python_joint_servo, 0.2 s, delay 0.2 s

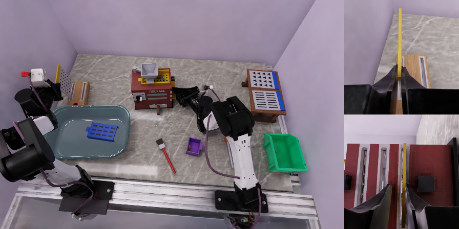R joints 23 137 58 80 -14 90, 470 -14 81, 79 62 3, 3 1 -100, 19. L joints 36 89 37 45 27 3, 394 499 170, 98 16 -10, 16 -99 0, 4. Camera -104 -37 849, 49 3 -87, 7 -100 1
right.servo_j([0.405, 2.388, 1.011, 1.399, -0.250, 1.569])
right.gripper.move(0.019)
left.servo_j([0.631, 1.546, 0.642, 0.777, 0.468, 0.061])
left.gripper.move(0.004)

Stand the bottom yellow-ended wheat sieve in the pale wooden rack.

right.servo_j([0.407, 2.394, 1.013, 1.373, -0.247, 1.573])
left.servo_j([0.633, 1.604, 0.610, 0.861, 0.478, 0.063])
left.gripper.move(0.000)
